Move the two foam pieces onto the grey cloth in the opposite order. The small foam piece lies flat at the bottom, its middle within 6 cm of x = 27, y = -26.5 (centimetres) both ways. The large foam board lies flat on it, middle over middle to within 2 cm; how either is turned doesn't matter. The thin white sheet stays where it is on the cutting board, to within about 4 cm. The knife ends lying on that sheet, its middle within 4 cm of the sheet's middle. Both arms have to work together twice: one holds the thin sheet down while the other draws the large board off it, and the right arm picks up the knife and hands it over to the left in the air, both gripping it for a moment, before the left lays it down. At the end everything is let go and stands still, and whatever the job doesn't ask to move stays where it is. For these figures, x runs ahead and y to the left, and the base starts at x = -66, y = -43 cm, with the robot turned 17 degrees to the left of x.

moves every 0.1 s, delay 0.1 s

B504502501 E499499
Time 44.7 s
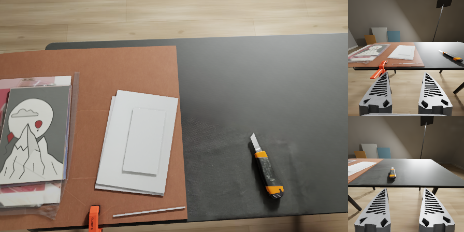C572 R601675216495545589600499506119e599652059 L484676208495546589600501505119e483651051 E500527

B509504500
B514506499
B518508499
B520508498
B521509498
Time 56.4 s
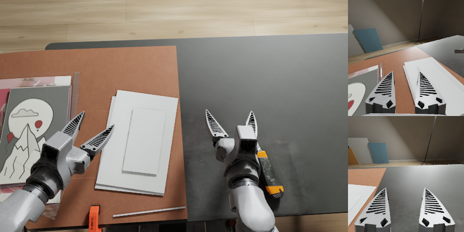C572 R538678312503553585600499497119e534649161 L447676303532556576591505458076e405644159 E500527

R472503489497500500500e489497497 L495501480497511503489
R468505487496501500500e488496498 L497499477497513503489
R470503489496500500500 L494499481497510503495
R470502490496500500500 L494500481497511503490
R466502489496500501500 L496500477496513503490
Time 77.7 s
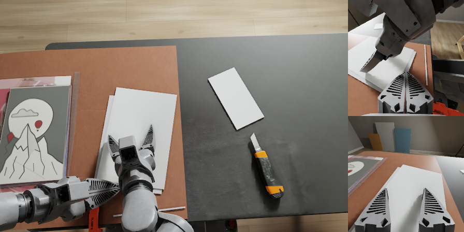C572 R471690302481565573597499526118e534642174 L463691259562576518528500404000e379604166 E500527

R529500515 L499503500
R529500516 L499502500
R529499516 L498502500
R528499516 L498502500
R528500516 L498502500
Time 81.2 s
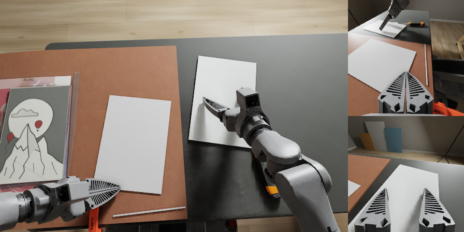C572 R542692333481566573597500526119e568630190 L463691259562576518529500404000e379604166 E500527

R517499503
R512499503
R510499502
R510499502
R511499503
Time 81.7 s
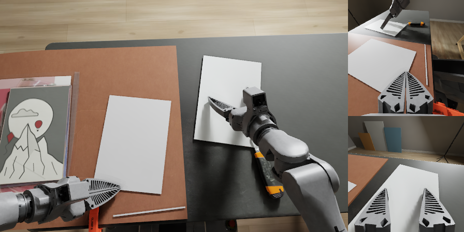C572 R546692333481566573597499526119e570630190 L463691259562576518529500404000e379604166 E500527

R511499503
R512498503
R510498502
R506498502
R504499502
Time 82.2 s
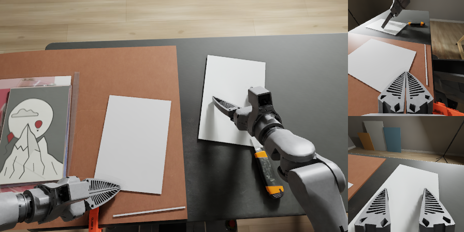C572 R549692334481566573597499526119e571629190 L463691259562576518529500404000e379604166 E500527

R503499502
R503498502
R502498502
R502498502
R503498502
R503498502
R502498502
R502498502
R502498502
R502498502
R505498503
R507499505
R508498506
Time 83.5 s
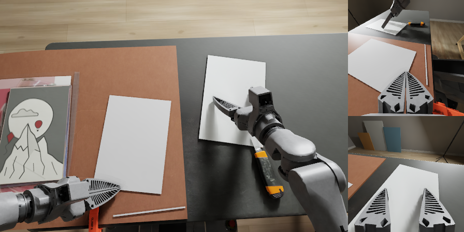C572 R550692334481566572597499526119e571629191 L463691259562576518529500404000e379604166 E500527

R509498506
R508498506
R508498506
R506499504
R504499502
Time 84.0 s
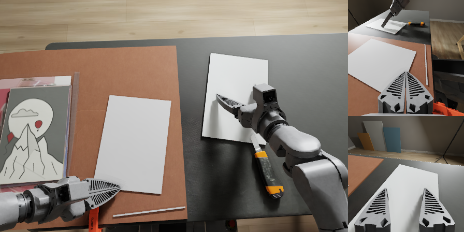C572 R553692336481566573597499526119e571627192 L463691259562576518529500404000e379604166 E500527

R502499501
R502498501
R502499501
R502499501
R501500501
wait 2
R501500501
R501501501
hold
R500500501
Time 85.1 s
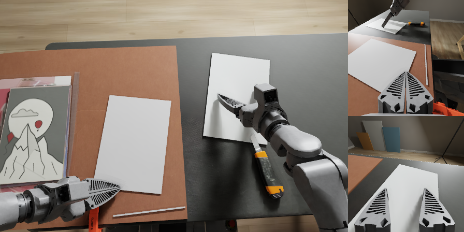C572 R554692336482566573597499525119e571627192 L463691259562576518529500404000e379603166 E500527

hold
R500489499 L500496500
R500478498 L500492500
R503474487 L501487500500501501514
R505477475499499502500 L503482501500501500506
R505489477 L503485502501501500505
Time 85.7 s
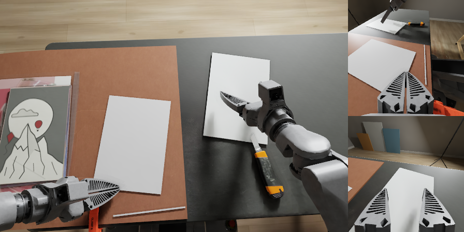C572 R555682332482566573597498526119e576628189 L462688258561577518528500404007e379602166 E500527

R507498474498499500491 L505486502501502499500
R506500467498499500491 L508485502500503499508
R508502462497499500495 L508484503500503499508
R508504461497499501495 L509484505501503499518
R509503461498499501495 L510484506501504499515
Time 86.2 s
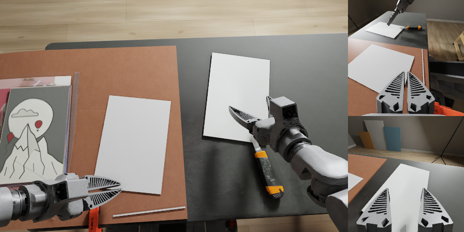C572 R559680318482568571596499526108e585633180 L465681259562577516524500403014e380601169 E500527

R509504460498498500500 L512484506500504499509
R508505460497498500494 L513483507500504499518
R508504461497499500494 L513483506501505499517e505489515
R508504461 L513483507501505499510e505487515
R507504460498498500495e528499471 L512477511502505499517
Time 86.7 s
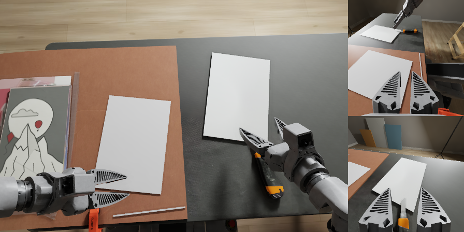C572 R564679300481570569596499528099e595637168 L470676260563577510517499401038e383599174 E500527

R507505459497498500494e531494470 L514477509502506499516
R513501464 L515481507502506499510
R511500464499499500494 L515483506501505498516
R507503460498498500494 L514484506501505498515e506486514
R507504460497498500500e528486467 L512485506501505499508e506482514
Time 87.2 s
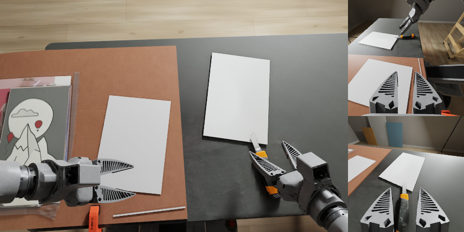C572 R569679282480571567596499530087e605636154 L477670261565576504508498400065e386596180 E500527

R506506462497498500495e529481468 L508479510503504499511
R510501471499499499495 L508483507502503499510
R505502475 L509490502501503499506
R501503478 L507493502
R499502482e513486484 L505495502500502499500e502486506
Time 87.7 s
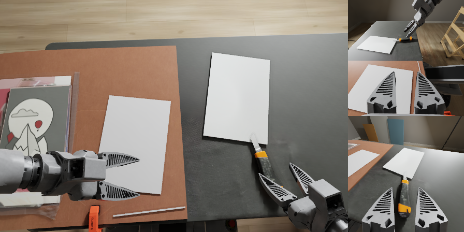C572 R573680268480573565595498531082e614630142 L479664264566575503504500400074e388591184 E500527

R497502489e513484490 L503496501e501484505
R500500493499499501500 L501488508503501499506
R500499493 L503490505502501499506
R499499492 L504495502
R497500492 L504496501
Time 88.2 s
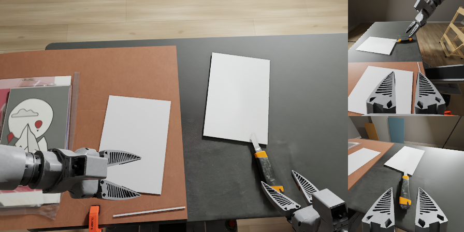C572 R574680264479574564595499532082e617626137 L480663265566575502503500400079e388587186 E500527

R497499492 L504496500e501489503
R497498493 L504496500500502499500e501487504
R497500493499500501500 L502490506
R496499496e503496499 L502492504
R496499498e503496499 L503496500
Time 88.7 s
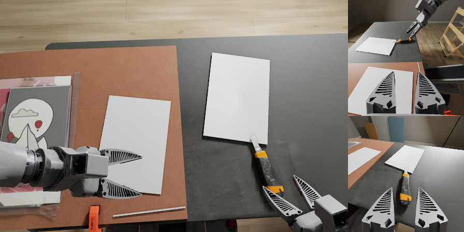C572 R574680261480574564595499531082e618626134 L480662265566575501502500400079e389585187 E500527

R497498499 L503497500
R496499499 L502498500
R496499499 L502499500
R496498500
R497498500
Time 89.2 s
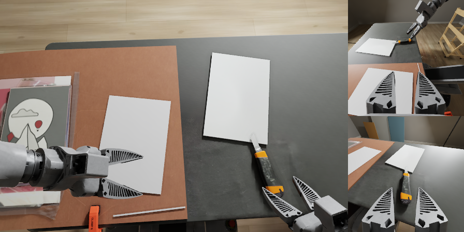C572 R574681261479574564595499532082e618625134 L481662265566575501501500400079e389584187 E500527

R498498500
hold
hold
hold
R500509503500499500495
R500516505500499500495
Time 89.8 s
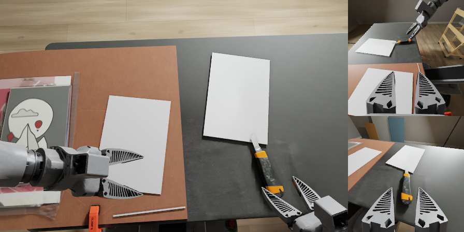C572 R573681261478574563595500533080e618625134 L481662265567575501501500400079e389584187 E500527

R503513505
R503508505501500499495
R503510504501500499495
R503512503
R502511502e495508500
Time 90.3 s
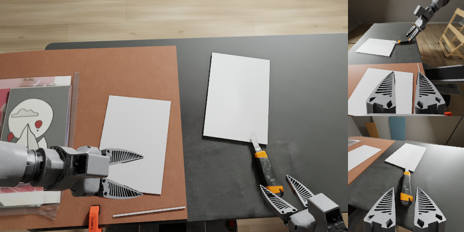C572 R573687262478574564594500533072e618627133 L481662265567575501501500400079e389584187 E500527

R502507501e495508500
R501506500
R502508500
R502509500
R502507502
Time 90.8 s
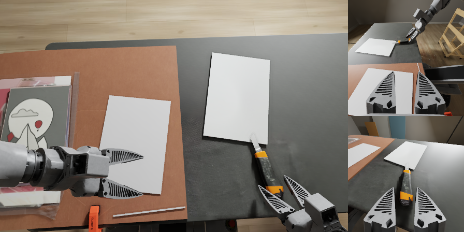C572 R573690262478574564594500533072e617629133 L481662265567575501501500400079e389584187 E500527

R502505502
R502503502500500500460
R502501502500500500460
R502501501500500499460
R502501501500500499460
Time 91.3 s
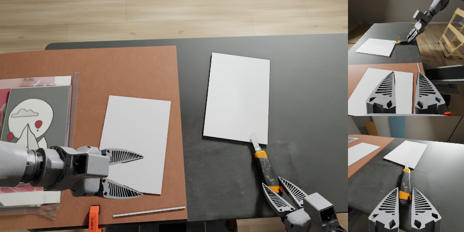C572 R573691262478574563594500533044e616629133 L481662265567575501501500400079e389584187 E500527

R502501501500500499460
R502501500500500499460
hold
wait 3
R500488500
R500476500
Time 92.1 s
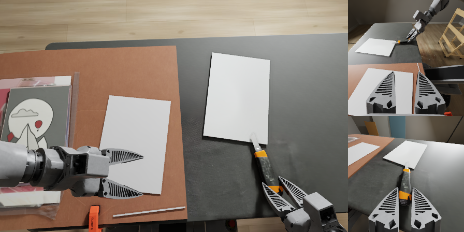C572 R574691262479575563594499533044e617628134 L481662265567575501501500400079e389584187 E500527

R486467501501494501490
R474466501501488501490
R466475502500484501490
R463485503500482500490
R480487507502489500490
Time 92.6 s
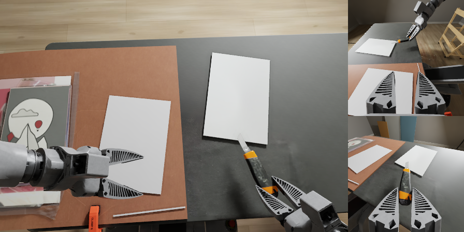C572 R562681261466576556586501552044e619623140 L481662265567575501501500400079e389584187 E500527

R478484510503489501490e497500516
R468491505501484501490e494504521
R460490505501481501490
R462485508502481501490
R461482510503481502490
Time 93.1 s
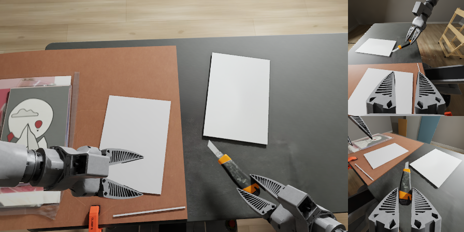C572 R547680261452576544568500573043e617621151 L481662265567575501501500400079e389584187 E500527

R461482511503481502490
R460483509502481502490
R459483509502481502490
R459483509503481502490
R458484507503480502490
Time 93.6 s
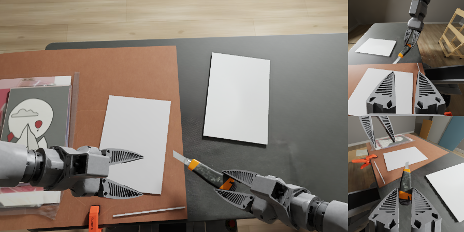C572 R530678263440575527541500591043e611621165 L481662265567575501501500400079e389584187 E500527

R458486506502480502490
R461486506501482501490
R472487505502488501490
R476488504502490502490
R479494501500490501490
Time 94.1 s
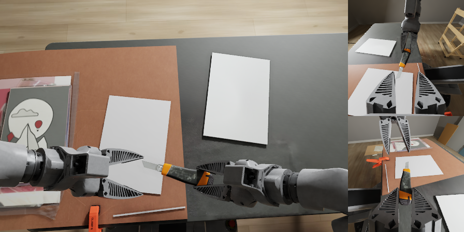C572 R516675264435575512517500599043e602620178 L481662265567575501501500400079e389584187 E500527

R479494501500491501490
R482493501501492501490e492489514
R485495500501493501490e496488511
R488490504501495502490
R489491502501496502490
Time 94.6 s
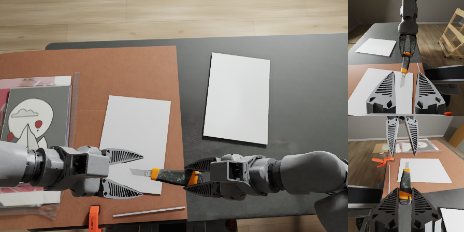C572 R509674265434575504505499600043e598618185 L481662265567575501501500400079e389584187 E500527

R489495498500496501490
R490497498500496501490
R490497499500496501490e498489508
R492497499500496501490e501487507
R495490504
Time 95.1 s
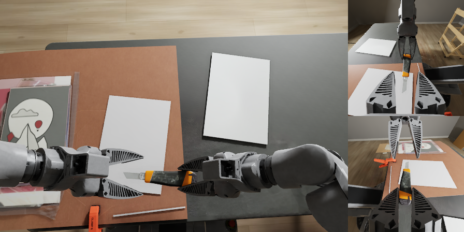C572 R506675264434575499500500600043e596616187 L481662265567575501501500400079e389584187 E500527

R497492503
R496496498
R496497498
R496497498
R498498499
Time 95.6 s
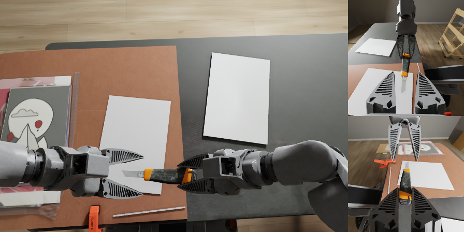C572 R506673265433574500499499600043e596614188 L481662265567575501501500400079e389585187 E500527

R498499499
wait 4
L508508501500500500496
L516515501
L513513500
L511512500500500500493
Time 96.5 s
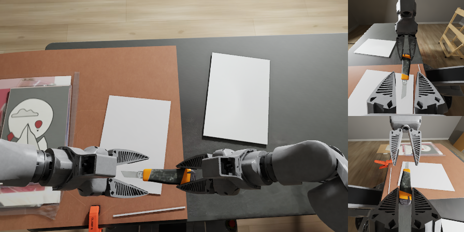C572 R505673265433574500499499600043e596614188 L486665265567574500500500400075e391586189 E500527

L510513501500499500493
L510514500e505499506
L508512500e505497506
L506502504
L506502503501500500493
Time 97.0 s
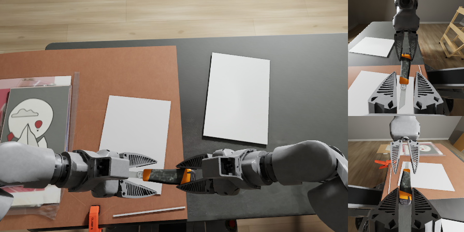C572 R505673265433574500499500600043e596614188 L490670265567574501501500400067e393587191 E500527

L505505501500500500493
L505506500
L505507500
L505507500
L502506501
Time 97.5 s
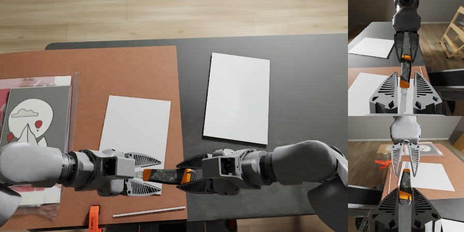C572 R505673265433574500499500600043e596614188 L493672265567574501501500400060e394587192 E500527

L500503501500500500460e501496502
L500502501500500500460e501495501
L500497503501500500460
R501500502 L500497501501500500467
R501500502 L500498500500500500468
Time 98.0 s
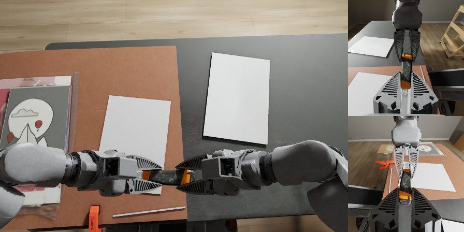C572 R505673264433574499498500600043e596614188 L493674265567575501501500400034e395587193 E500527

R501500502 L501498500500500500468
R502501501
R502501501
R501501501
R501501501
R501501501
R502501501
R502501501
R501501501
R501501501500501499537
R501501501500501499537
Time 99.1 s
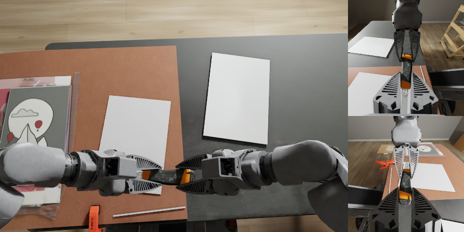C572 R505673265433574499499500600045e596614188 L493673265567575501501500400034e394587192 E500527

R502502501500500500534
R502502501500500500508 L498502500
L498502500
L498502500
L498502501
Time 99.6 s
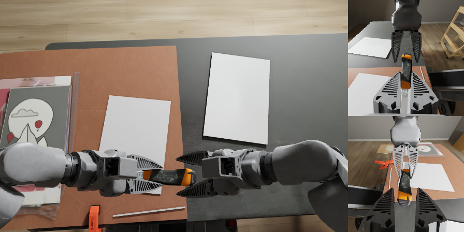C572 R505673265433574500499499600078e596613188 L493672265567574501501500400034e394586192 E500527

R509493500 L490502500
R516484500 L482502500
R523475502 L476502501
R525470503 L476502502
R522473503e517478497 L479502502
R522480503501503501500e519479494 L479505513500495500490
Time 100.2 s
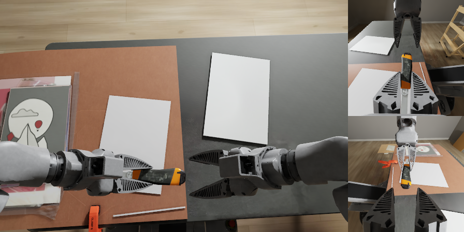C572 R514665263433574498498501600078e601609187 L484673266567574501501500400034e392586190 E500527

R525482506502505500500 L477508524500491500490
R517490503501503500500 L485506519500493500490
R512496501500503500500 L491506521500492499490
R510497501500503501500 L493507529500489499490
R510497501500503501500 L492508527499490500490e508500508
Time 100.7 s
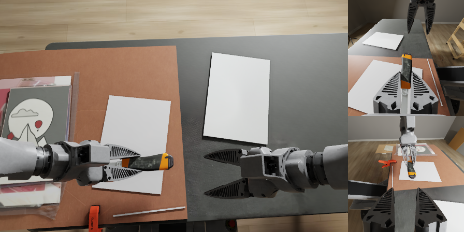C572 R523660265434575504504499600078e607604183 L477676278566574511516501401034e393587191 E500527

R510499500499503501500e510490494 L493509527499490500490
R511499500499503501500e511489493 L492508533500489500490
R511493504502503500500 L493507527499490500490
R510494503502503500500 L496511520499493499490
R510498500500503501500 L496514517499494499490
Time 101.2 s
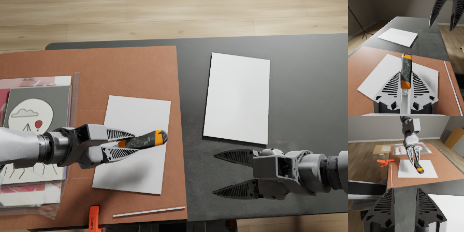C572 R528660265434575507509498600078e611601180 L474680291564574521531500405034e396588194 E500527

R510499501 L497514513500495499490
R510499500499503501500 L501512507
R509498500 L502512502
R508498500500503500500 L501511500
R506499500e506492495 L500509500
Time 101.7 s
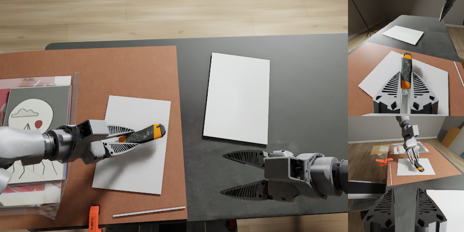C572 R533660265434575510513499599078e613600177 L473686294563574524535500406034e399591196 E500527

R505499500e506492495 L500507500
R505494503501501501500 L500506500
R506494503501502501500 L500506500
R506498501 L499506500
R505498500500502501500 L499506500
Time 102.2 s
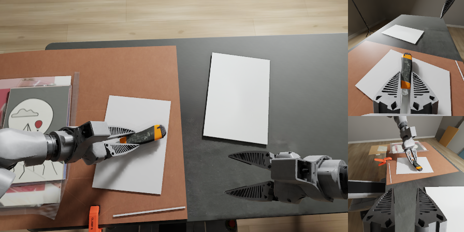C572 R536660265435575511516499599078e615599175 L473688294564573524535500406034e400592196 E500527

R502498500 L499504500
L500503500
L499502500
L499502500
L499502500
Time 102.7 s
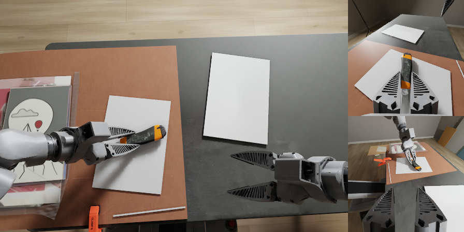C572 R537660265434574512517499599078e616598174 L473689294564573524535500406034e400593196 E500527

L499502500
hold
hold
L500501500500500501540
L500500500500500500540
L501500500499500500538
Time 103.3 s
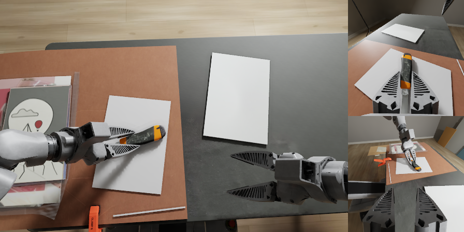C572 R537660265434574512517499599078e616598174 L473689294563574524535500406063e400593196 E500527

L500500500499500500512
hold
hold
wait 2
L497491499
L495481498
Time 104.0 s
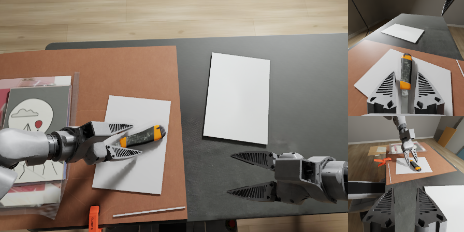C572 R537660265434574512517499599078e616598174 L473689294563574523535499406074e399591196 E500527

L494468498
L493460498
L492457498
L491458498
L493466499
